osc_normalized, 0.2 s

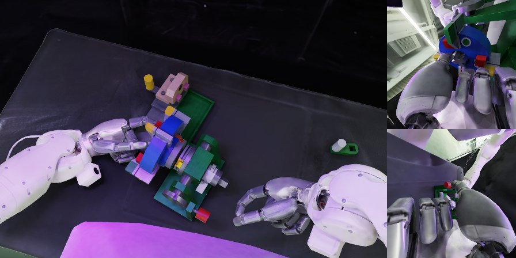R 298 -64 145, -58 69 -43, -48 13 87, 36, tips -47 -71 200, -43 -113 200, -21 -75 99, -2 -79 92, 15 -87 82. L 422 161 114, -16 -96 25, 81 -27 -53, 40, tips -49 73 199, -48 124 200, -20 75 102, 0 77 96, 19 83 84. Camera 187 3 796, 38 9 -92, 24 -97 0

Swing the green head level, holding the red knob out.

[0.000, 0.000, 0.000, 0.000, 0.000, 0.000, 0.21, 0.000, 0.000, 0.000, 0.000, 0.000, 0.000, 0.000, 0.000, 0.000, 0.000, 0.000, 0.000, 0.000, 0.000, 0.000, 0.000, 0.001, -0.012, 0.016, -0.015, -0.003, 1.00, 0.000, 0.000, 0.000, 0.000, 0.000, 0.000, 0.000, 0.000, 0.000, 0.000, 0.000, 0.000, 0.000, 0.000, 0.000]
